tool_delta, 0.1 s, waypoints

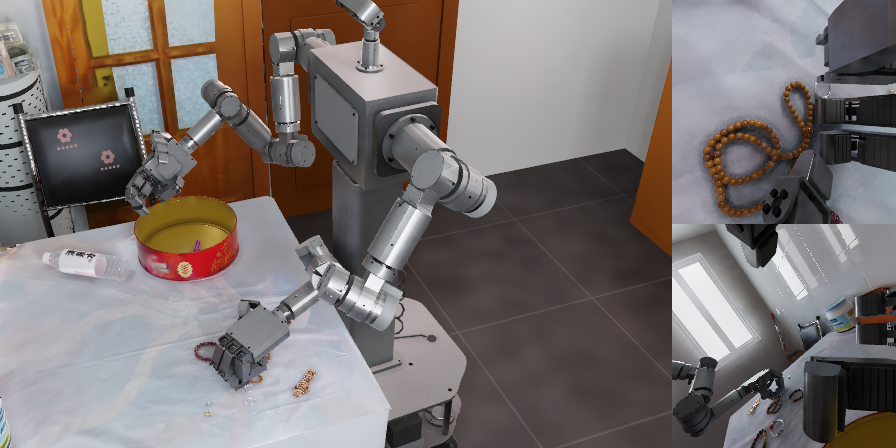R -440 1001 1650, 15 -23 -96, 34 -90 27, 96, tips -59 -41 149, -89 -150 147, -66 -171 144, -5 -90 64. L -219 1258 1266, -16 96 22, -34 15 -93, 2, tips -58 100 108, -54 105 105, -29 127 116, -11 105 32. Base. Camera 1271, 0 56 83, 100 0 0

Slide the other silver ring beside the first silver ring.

R500500500500499500503t500499500i500500500m501502500r500500500 L513508496499500498501t500501499i500499499m500499500r500500500 B500500500
